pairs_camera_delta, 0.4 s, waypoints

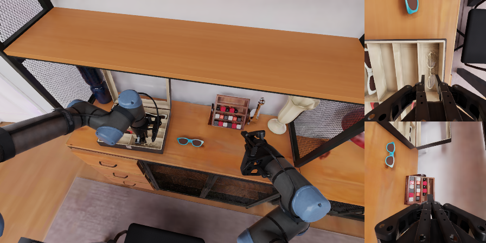R 238 47 668, -22 -50 84, 6 -86 -50, 0. L -184 85 868, 0 53 85, -14 84 -53, 25. Camera 855, 0 -53 -85

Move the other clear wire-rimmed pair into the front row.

R: position x=-1 y=+0 z=-1 rotation rx=+0.0 ry=-0.1 rz=+0.0 grip=-1 | L: position x=-150 y=-110 z=+69 rotation rx=-0.1 ry=+0.2 rz=+0.2 grip=-1
